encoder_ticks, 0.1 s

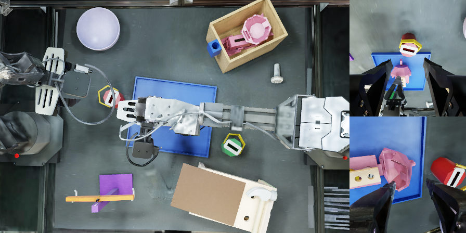R joints -6 36 -28 0 67 -88, 62 104 98, 3 23 -97, 12 96 23, 44. L joints 38 -31 40 -12 70 48, 113 264 182, -4 -26 -96, 99 -14 0, 46. Camera 0 -8 853, 7 3 -100, 1 -100 -3
1983,2461,1727,2045,2813,1051,44,2481,1694,2499,1916,2848,2596,46

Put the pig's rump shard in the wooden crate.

1984,2485,1726,2036,2801,1064,45,2481,1694,2499,1916,2848,2596,45
